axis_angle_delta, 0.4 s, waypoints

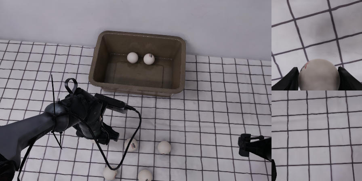R 274 -293 144, 49 1 -87, 1 -100 -1, 100. L 274 150 58, 4 0 -100, -22 -98 -1, 39. Camera 2 8 815, 50 5 -86, 11 -99 0

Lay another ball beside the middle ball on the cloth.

right position: 0.0 0.0 0.0; rotation: -0.93 0.25 0.28 0.1; gripper: 10.0
left position: -0.1 -0.1 -3.3; rotation: -0.05 0.97 -0.24 2.1; gripper: 3.7
